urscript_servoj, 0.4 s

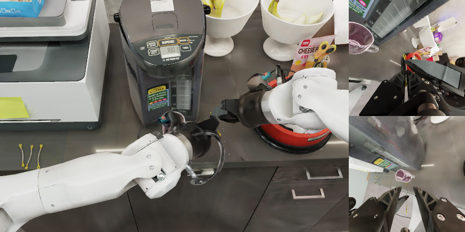R joints 36 -33 -43 -102 155 33 -15, 499 -120 159, 39 57 -73, 14 -82 -56, 25. L joints 16 -57 -6 -114 -145 -23 43, 468 -110 157, 63 -60 -50, 9 -57 81, 1. Camera 17 12 869, 57 -3 -82, -6 -100 0
servoj([0.6251, -0.5812, -0.7466, -1.7841, 2.7086, 0.5714, -0.2586]) # right
rq_move(181) # right
servoj([0.2729, -0.9899, -0.1127, -1.9929, -2.5335, -0.4016, 0.7483]) # left
rq_move(251) # left

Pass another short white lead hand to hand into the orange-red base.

servoj([0.6088, -0.5946, -0.7438, -1.7702, 2.7149, 0.5676, -0.2471]) # right
rq_move(179) # right
servoj([0.2718, -1.0004, -0.1145, -1.9925, -2.5307, -0.4125, 0.7543]) # left
rq_move(255) # left
